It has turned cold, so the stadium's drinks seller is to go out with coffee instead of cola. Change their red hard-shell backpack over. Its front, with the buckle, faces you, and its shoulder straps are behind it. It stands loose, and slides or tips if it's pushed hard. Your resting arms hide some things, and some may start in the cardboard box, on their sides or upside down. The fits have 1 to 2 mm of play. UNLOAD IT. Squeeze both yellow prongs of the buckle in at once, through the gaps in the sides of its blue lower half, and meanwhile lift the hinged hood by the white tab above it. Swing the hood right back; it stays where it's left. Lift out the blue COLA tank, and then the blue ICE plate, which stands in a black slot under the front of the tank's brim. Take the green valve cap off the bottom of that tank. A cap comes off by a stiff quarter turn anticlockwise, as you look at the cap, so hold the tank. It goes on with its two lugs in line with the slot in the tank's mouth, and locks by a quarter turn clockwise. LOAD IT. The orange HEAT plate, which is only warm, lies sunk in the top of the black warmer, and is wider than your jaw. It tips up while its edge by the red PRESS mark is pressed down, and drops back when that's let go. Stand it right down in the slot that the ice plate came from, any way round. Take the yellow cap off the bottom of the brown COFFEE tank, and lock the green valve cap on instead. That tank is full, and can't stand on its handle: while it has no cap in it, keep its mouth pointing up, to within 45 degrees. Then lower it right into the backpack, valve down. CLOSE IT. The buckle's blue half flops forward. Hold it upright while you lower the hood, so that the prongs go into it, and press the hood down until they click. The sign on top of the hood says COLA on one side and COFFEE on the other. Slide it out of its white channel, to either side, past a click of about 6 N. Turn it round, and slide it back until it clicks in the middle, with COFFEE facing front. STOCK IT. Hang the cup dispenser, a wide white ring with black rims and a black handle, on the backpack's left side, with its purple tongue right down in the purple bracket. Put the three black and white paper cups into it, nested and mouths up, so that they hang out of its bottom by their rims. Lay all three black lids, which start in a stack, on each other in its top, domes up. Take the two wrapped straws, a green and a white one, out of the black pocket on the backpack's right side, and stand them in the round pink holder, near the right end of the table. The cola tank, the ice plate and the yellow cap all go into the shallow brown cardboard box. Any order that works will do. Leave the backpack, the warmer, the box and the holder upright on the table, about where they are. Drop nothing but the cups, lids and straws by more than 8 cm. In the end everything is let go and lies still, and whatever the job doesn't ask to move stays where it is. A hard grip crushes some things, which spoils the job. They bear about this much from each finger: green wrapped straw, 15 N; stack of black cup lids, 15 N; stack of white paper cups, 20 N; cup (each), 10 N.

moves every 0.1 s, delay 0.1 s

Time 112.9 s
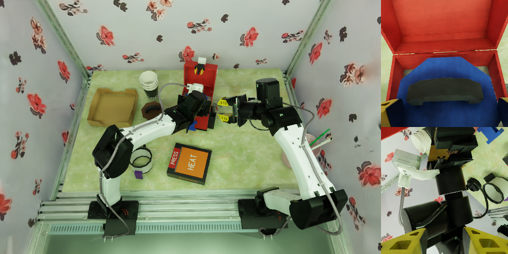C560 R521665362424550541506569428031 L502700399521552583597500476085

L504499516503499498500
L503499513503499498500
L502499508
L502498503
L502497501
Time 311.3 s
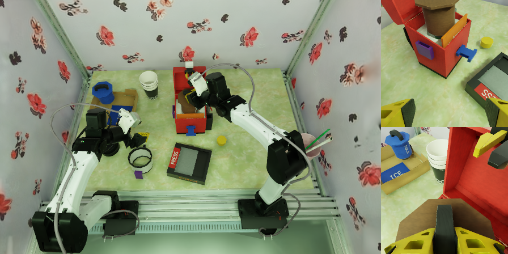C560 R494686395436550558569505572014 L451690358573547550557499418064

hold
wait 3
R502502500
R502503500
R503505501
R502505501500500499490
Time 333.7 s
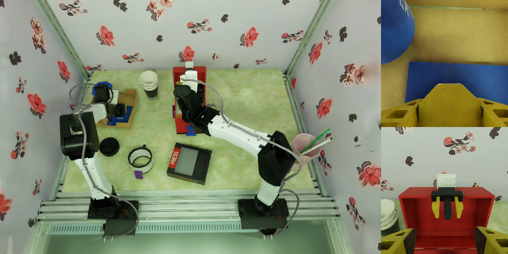C560 R495671398497522597600501503052 L402738411500582557600500500043

hold
hold
L500500499499500500516
L500500499499500500516
L500500499499500500514
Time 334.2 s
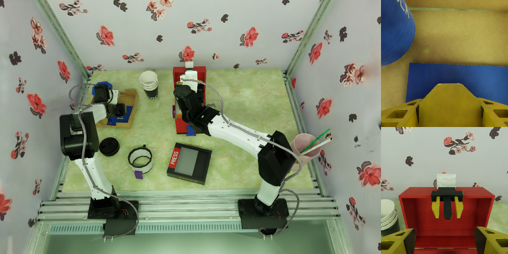C560 R495671398497522597600501503052 L402738410500582557600500500058

hold
hold
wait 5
R501501509 L500488497
R501501515501500501500 L500478495
R500501519502500502500 L499470495
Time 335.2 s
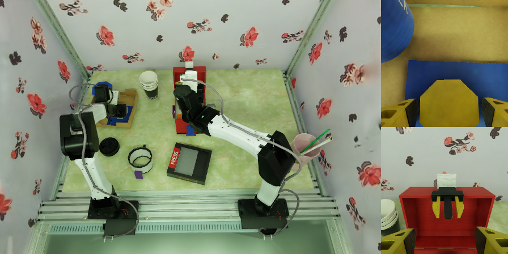C560 R495671399496523597600502504052 L402739409501584555600499500058

R500501518 L499466499503500501500
R496502519 L498458503506500501500
R492503520 L499456504507500501500
R491503521 L499457504507500501500
R492502521 L499460504506500501500
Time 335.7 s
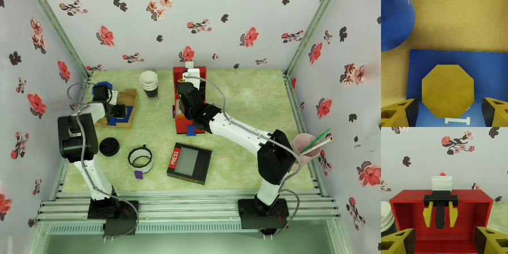C560 R497672402497523597600502503052 L402735406501585553600499500058

R493500519503500502500 L499463503506500501500
R493499519503500502500 L499465503506500501500
R492499519503500502500 L499465503506500501500
R492500519503500502500 L498464503506500501500
R492500517503500502500 L498465504506500501500
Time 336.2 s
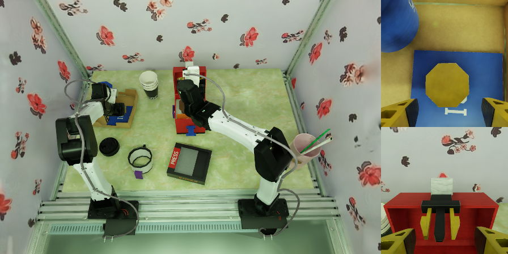C560 R497672406497523597600502503052 L403731405501585552600499500058

R493500515503500502500 L498467505506500501500
R493499513503500502500 L499470506506500501500
R493498512503500502500 L499472505506500501500
R493498512503500502500 L499473505506500501500
R494498512503501502500 L499473506507500501500
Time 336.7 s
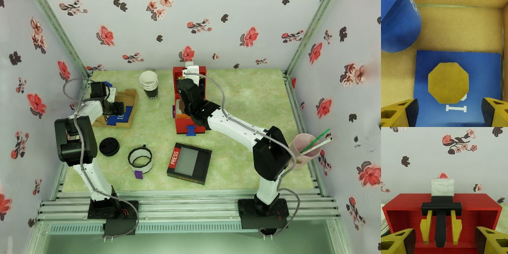C560 R496672407496523597600502503052 L402730405501585552600499500058

R495500510 L499475506506500501500
R497500506 L499483505505500501500
R499499502 L500493503
R500497501 L500502500
R501498500 L500504499
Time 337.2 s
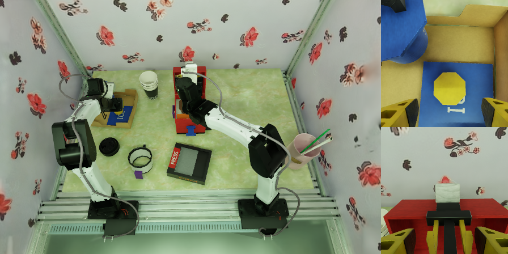C560 R495673409496521598600504503052 L402722407500582558600500500058

L500504499
L500504499
L500504499
L500504499
L500504499
L500504499
L500504499
L500504499
L500504499
L500504499
L500504499
L500504499
L500503500
L500502501
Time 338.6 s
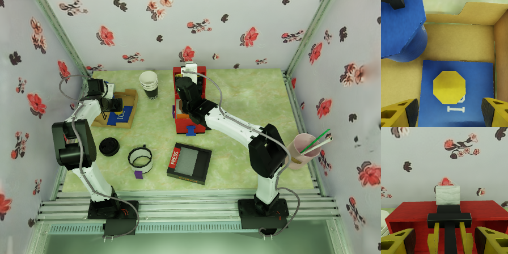C560 R495672409496521598600504503052 L402723407500582557600500500058

hold
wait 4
L500502500
R501501500 L500502500
R503501500 L500502500
R502501500499499500470
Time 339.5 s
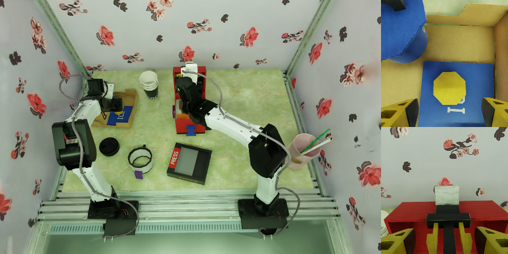C560 R495672410497520598600504502045 L402723407500582558600500500058

R502501499499499500470
R500501498499499500484 L500502500
R499501498
R499501498
R499501498
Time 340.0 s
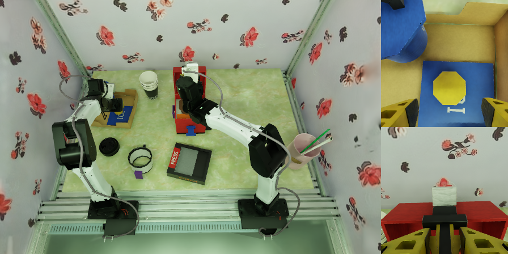C560 R496672410497521598600504502024 L402723407500582557600500500058

R499501498
R499501498
R499501498
R499501498
R499501498
R499501498
R500501498
R500501498
R500501498
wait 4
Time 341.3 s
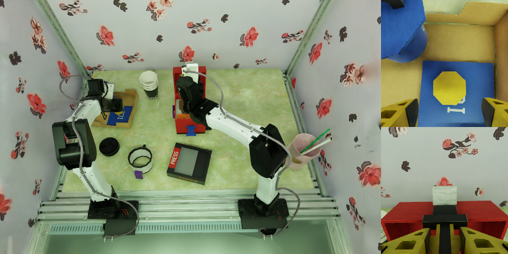C560 R496672409496521598600503503024 L402723407500582557600500500058

hold
hold
R499500492 L510491498501504499460
R498499483501500500500 L519482495502508499460
R500500476 L528473492502512499462
R501501472502502500500 L538463490503516499482
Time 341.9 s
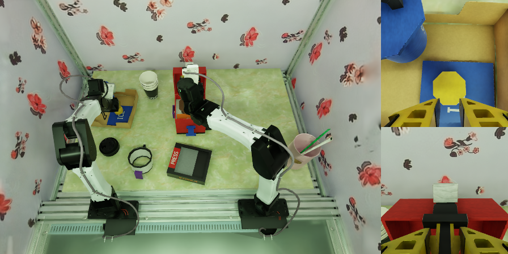C560 R496673404494522597600502505024 L405723406502582557600501495002

R502501472503503500500 L544453487504518498500
R502499480504504501500 L535455490505515498500
R502502482504504502500 L533453490506515498500
R501505482504504503500 L533452490505516498500
R501508477504504503500 L539449488505518497500
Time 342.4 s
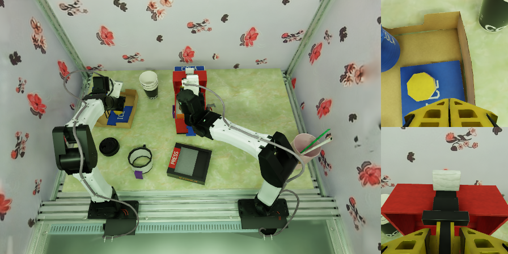C560 R496675395494522597600501506024 L415715404511581557598500480000

R501505483504504503500 L534453490505515497500
R501507485504504503500 L535452488506515497500
R501510485504504503500 L536453486505516497500
R501514481504504503500 L540449485505518497500
R501510486504503503500 L533454487505515497500
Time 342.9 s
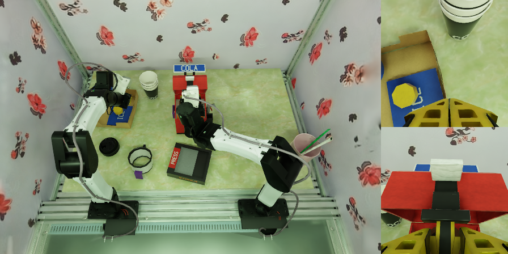C560 R496681387495520598600500505024 L426705403522579557593500464000

R501511488504503503500 L533452485505515497500
R501513489504503504500 L535453482505516497500
R501517486505504504500 L540449481505518497500
R501512491504504504500 L534454482505515497500
R501513493504504504500 L533453481505515497500
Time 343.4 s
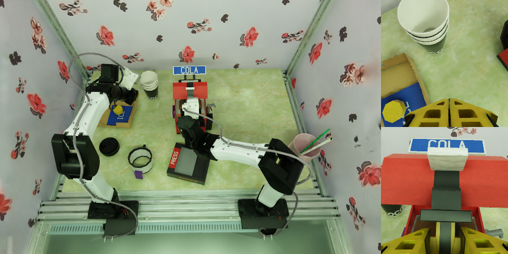C560 R496689381494519598600500506024 L438694402532577555586501449000

R500515495505504504500 L533453479504516497500
R500520494505504504500 L537451479505517497500
R500518497504504503500 L532457480504515497500
R500517502504505503500 L529465480502514497500
R500516504504505503500 L524471480501512497500
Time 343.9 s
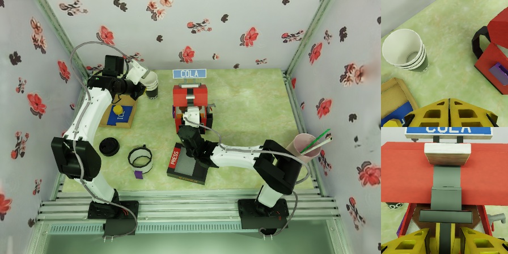C560 R496695377493517598600501507024 L448682400541574554577503437000

R500517505504505502500 L523473482501511497500
R500516505503504501500 L522478483500511498500
R500513504503504501500 L519481484500510498500
R500511504503504501500 L516484487499508498500
R500511504503504501500 L515488488498508498500
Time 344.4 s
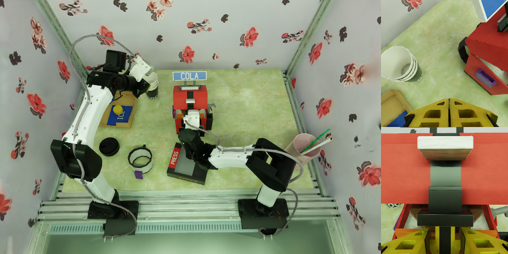C560 R496699378494516599600503506024 L453675398546571553572505431000

R500511504503504501500 L514490488498507498500
R500510504503503501500 L515490488498507498500
R500509504503503500500 L515489487499507498500
R500507504502503500500 L513489489499507498500
R499506503502503500500 L511491489499506497500
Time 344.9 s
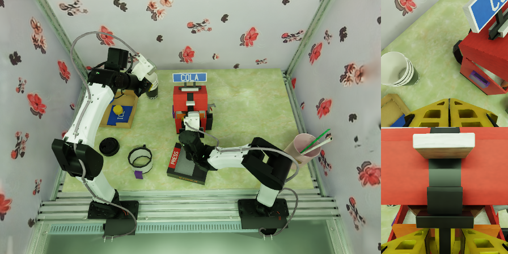C560 R496701378494515599600503505024 L456673397548572551569505428000

R499506503502503500500 L508493490498505498500
R499506503502503500500 L508494490498504498500
R499506504502503500500 L507494491499504498500
R500505504502503500500 L507494491499504498500
R500503503502502500500 L507494492499503498500
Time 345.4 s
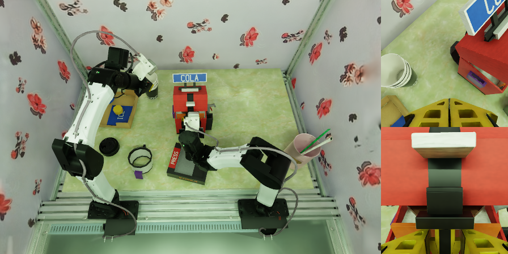C560 R496703378496515599600503504024 L457672396550572549567503426000

R499499502 L505494494
R499497501 L503496496
R499497501 L500498498
R499497501
R499497500
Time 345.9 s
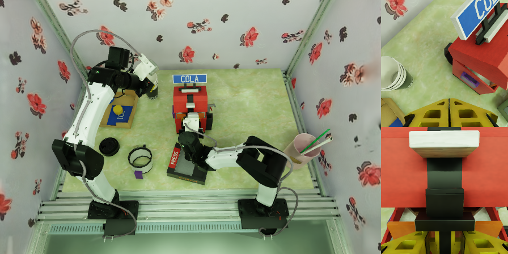C560 R496703378497514599600502503024 L459672395552572547566502425000

R499497500
R499497500
R500497501
R499497501
R499498500
R499498500
R499497500
R500498501
R500498501
R499498500
R499498500
R499498500
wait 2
R499498500500500501528
R500498500500500501528
R500498500500500501516
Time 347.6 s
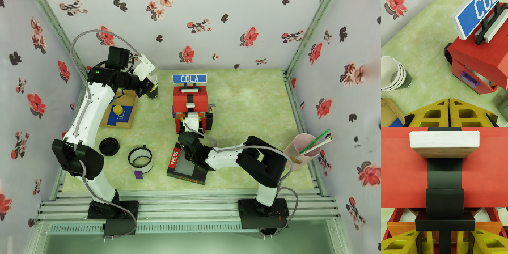C560 R496703379497513599600503503051 L459672395552572547566502425000

R500499500
hold
hold
hold
hold
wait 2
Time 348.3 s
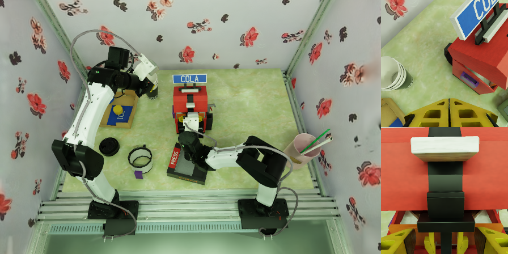C560 R496703379496513599600503503052 L459671395552571547566502425000

hold
R501501495 L515501501
R501500490 L530502502501500500500
R502499487 L543502503502500500500
R502499487 L536502506
R505499481 L534507509
R507500475 L534512512501496500500
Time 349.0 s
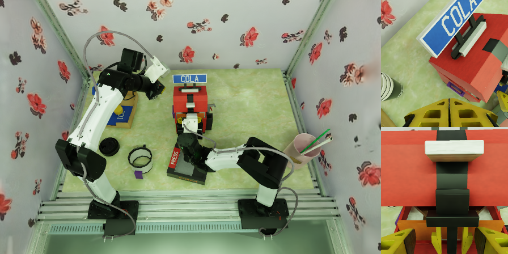C560 R495701375495513599600503504052 L472670391553571547563504423000

R508500468 L541517512500496501500
R510503475498502499500 L535519512499497501500
R512517476493502497500 L521518515498497501500
R513532474488501496500 L508512517499496500500
R512534474488500495500 L504507516501496500500
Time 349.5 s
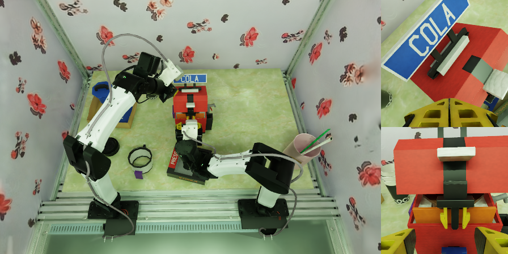C560 R494702365493517598600505507052 L481673391553572546563503422000

R513542478486501495500 L504507515501497500500
R515545484485502496500 L504507514501497500500
R515545487485502496500 L504508513
R511536489488501497500 L503508512
R506533491489500498460 L502506509
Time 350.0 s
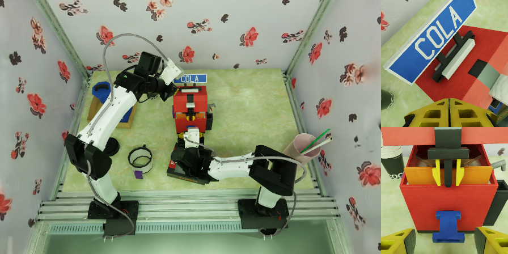C560 R497711361495530595600504504052 L481674393552571548565504424000

R503532493489501498460 L501502505
R502531494490501498467 L501498501
R501530495491501497487 L500497500
R502528495492501497500
R502525496492501497500
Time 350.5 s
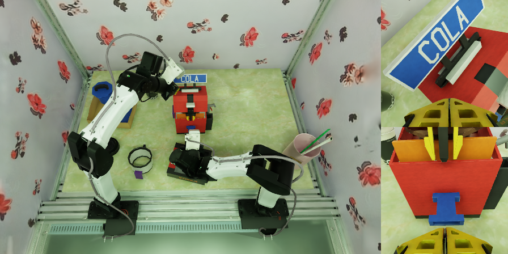C560 R497718360495539592600506503000 L482675395551571548565504424000

R502523496493501497500
R502523497493501497500
R503523497493501496500
R504521497495501496500
R504517497496501496500
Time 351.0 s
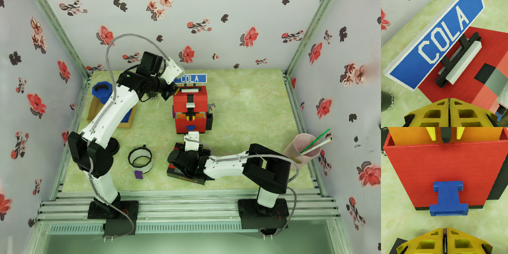C560 R496721359495543590600507502000 L482675395551571548565504424000

R504515497497501496500
R504514498497501496500
R504514498497501496500
R505514498497501496500
R504512498498500496500
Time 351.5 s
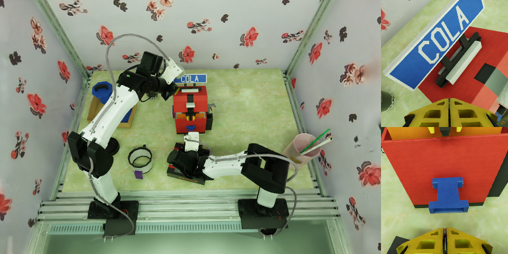C560 R496723359496544590600506501000 L482675395551571548565504424000

R503507499
R502503499
R502502499
R502502499
R502502500
R502502500
R502502499
R501502499
R502502499
R502502500
R502502500
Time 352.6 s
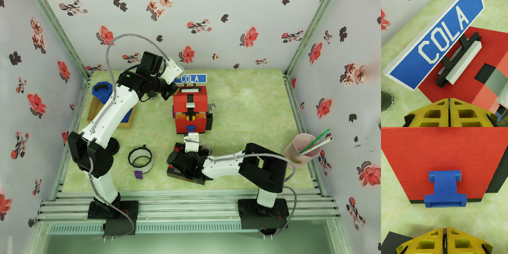C560 R497725358497545589600504501000 L482675395551571548565504424000

R500500500
hold
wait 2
R499505509499500500500
R499511517497500500500
R497514521
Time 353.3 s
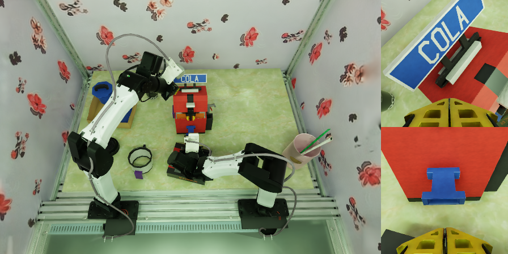C560 R498728360499548588600501501000 L482675395551571548565504424000

R495511524
R491506521500498504500
R488503519501498504500
R489500514501498504500
R490499509500498503500
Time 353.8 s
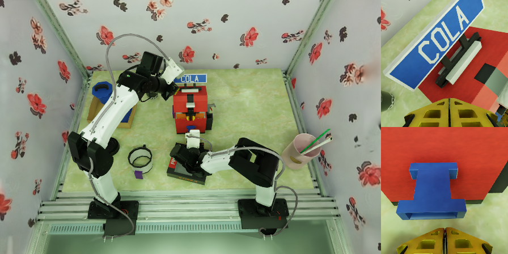C560 R498732366499548588600502500000 L482675395551571548565504424000

R491498505
R492498504
R492495503
R492491502
R494485501
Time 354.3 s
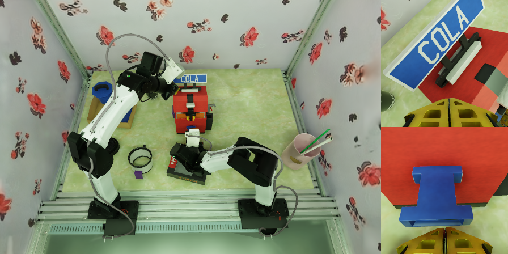C560 R497732366498549587600503501000 L482675395551571548565504424000

R496478500
R497472501504500501500
R497465502508500502500
R497460507513500502500
R499458512517501503500
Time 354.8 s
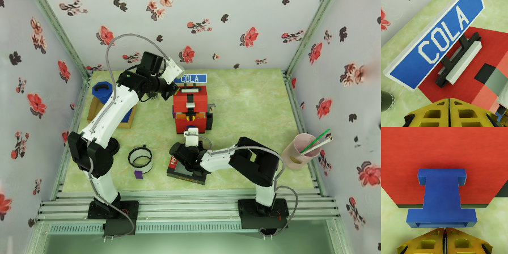C560 R497730367498547588600500503000 L482675395551571548565504424000

R500457515521502504500
R501458518523503505500
R500461517521503505500
R500467516518503505500
R503476515515504504500
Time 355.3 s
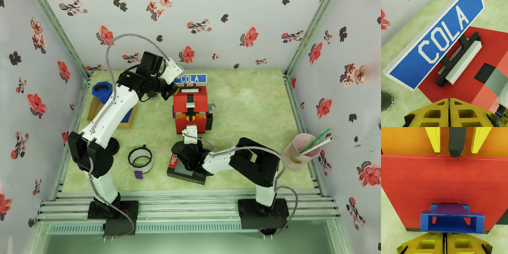C560 R495722371494531595600501506000 L482675394551571548565504424000

R505482514513504503500
R505484511511504503500
R505485508509504504500
R505486505507504504500
R506488503505503503500
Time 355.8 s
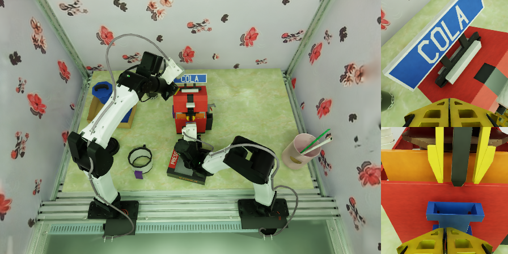C560 R494719374494522597600501506000 L482675394551571548565504424000

R507491502504503503500
R507493502503503502500
R505493502503503502500
R503493501502502502500
R502495501
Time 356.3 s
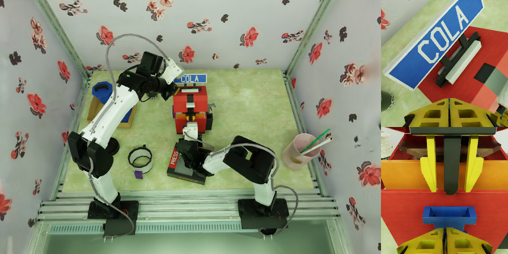C560 R496718375496520598600502504000 L482675394551571548565504424000

R501496501
R501496501
R501496501
R501496501
R501496501
R501496501
R501496501
R501497500
R500497500
R500497500
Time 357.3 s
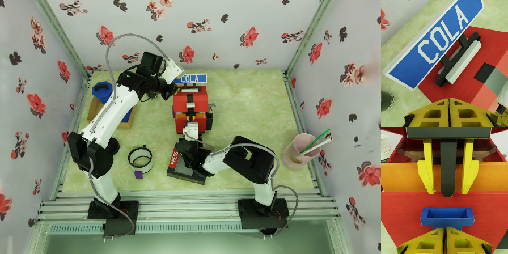C560 R496718375496520598600502503000 L482675394551571548565504424000

R500498500
R500498500
R499498500
R500498500
R500498500
R500498500
R500498500
R499498500 L500506499499500500500
R499498500 L500512498498500499500
L499521495497500499500
L500529494496500499500
L501527494
L503521495
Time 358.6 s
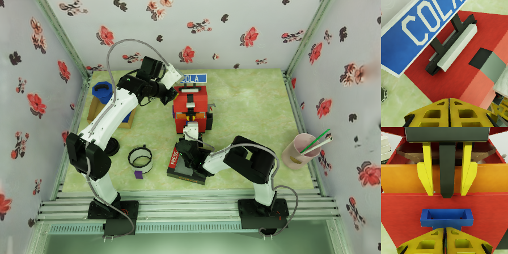C560 R496717375497519598600503503000 L481682390551574544564501423000

L503517495502499498500
L503516496502498498500
L504516497
L505517497
L505517498
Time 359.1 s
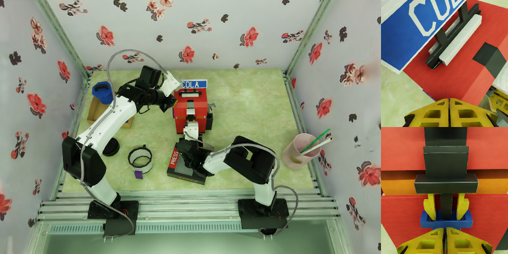C560 R496717375497519598600503503000 L480687387552573544565500424000

L505517498
L504522499
L504527500
R499500493 L503530500
R499499488 L503532501497499502500
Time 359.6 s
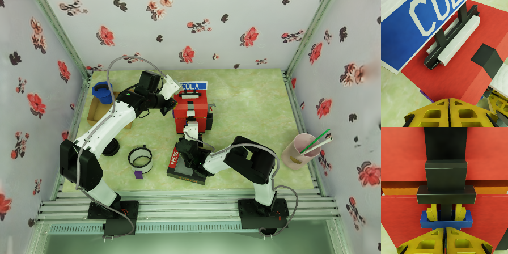C560 R496717375497519598600503503000 L480688386554570547565501424000

R500498484 L502533501497499503500
R502500486 L502529502497498503500
R502505484 L502524503498498502500
R502510485497500496500 L502521503498498502500
R502511483497500496500 L502521503498498502500
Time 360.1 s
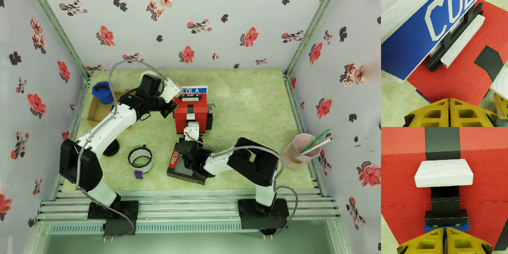C560 R496713373497516599600507502000 L480691385554570547564501424000

R502511483497499496500 L501521502497498503500
R504512483497499495500 L501521502497498503500
R504512484497499494500 L500521501497498503500
R503512487497499494500 L500520500496499503500
R503513490496499494500 L499520499495499504500
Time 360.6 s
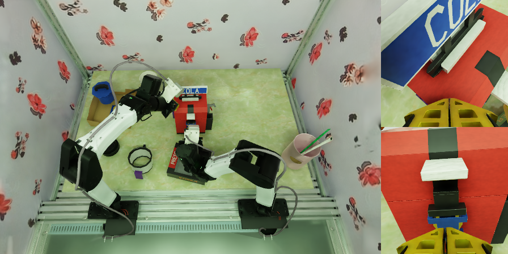C560 R496712369497516599600508502000 L482691386555568549565502424000

R503514492496499494500 L498520498495499504500
R503514492496499494500 L498520498495499504500
R503513492497499494500 L498520498495500504500
R503513493497499494500 L497520498494500504500
R502511493497499495500 L497520497494500504500
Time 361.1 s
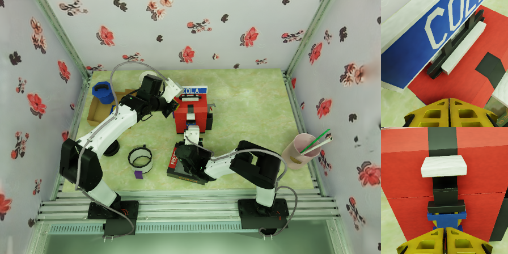C560 R496714368497517598600505502000 L482691386555568549565502424000

R501508496498499497500 L497520497494500504500
R501505498 L497519498495500504500
R501502499 L497519498494500504500
L497519498494500504500
L497519497494500504500
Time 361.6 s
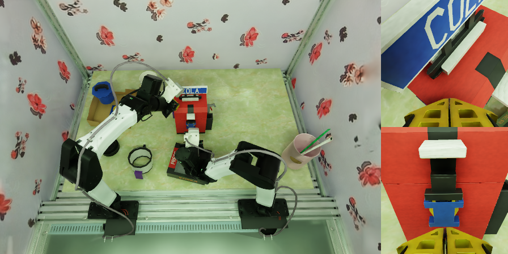C560 R497716367497519598600503502000 L482691386555568549565502424000

L497519497495500504500
R499512501499500501540 L495507496495500504500
R499522502499500501540 L494497494494500504500
R498530503499500501540 L493490493494500504500
R498528503499500500524 L493489493495500503500
R498519503499499501516 L492484493497500502500
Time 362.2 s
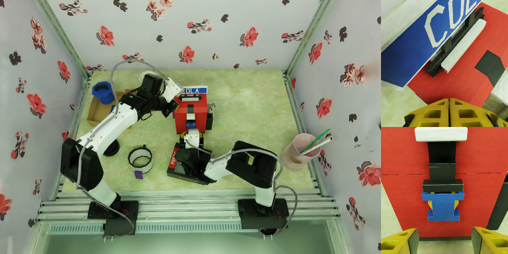C560 R497721367498520598600501502058 L481691386553571546565501424000

R497508503500499503500 L493479496
R497506503501499503500 L493475496
R497507502 L494472499
R497507502 L496469502503500499500
R497507502 L496468503504500498500
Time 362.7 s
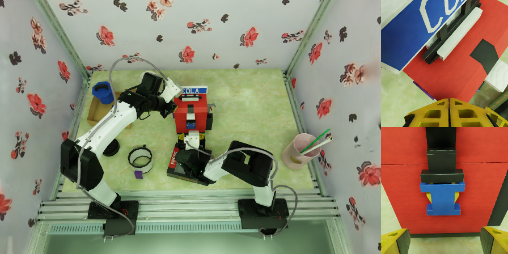C560 R497722367497519598600504502062 L479690383551575543565499424000

R497505501 L497468503505500498500
R498503501 L496470503504500498500
R498502500 L497471503505500498500
R499501500 L497471505505500498500
L498474505505500498500
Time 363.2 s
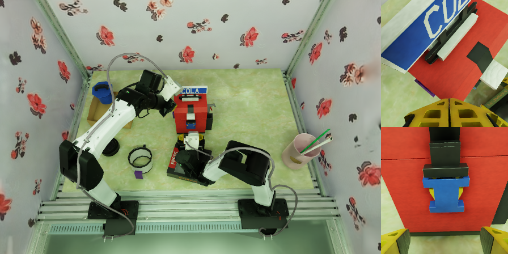C560 R496723367496519598600505503062 L479687382550575542566499424000

L498475505505500498500
L498477505505500497500
L498477506505500497500
L498477506505500497500
L500479504505501497500
